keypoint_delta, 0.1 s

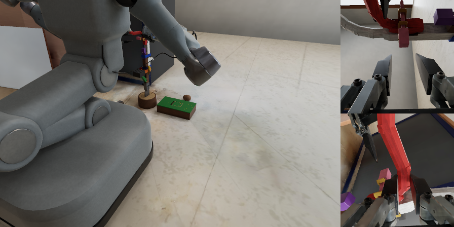R -165 262 1236, -68 11 72, 18 -93 31, 16. L -237 297 1270, 97 1 26, 0 100 -3, 31. Camera 755, 0 56 83, 100 0 0

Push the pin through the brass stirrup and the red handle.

R497500497501484504496513494 L499501499500500498500500499
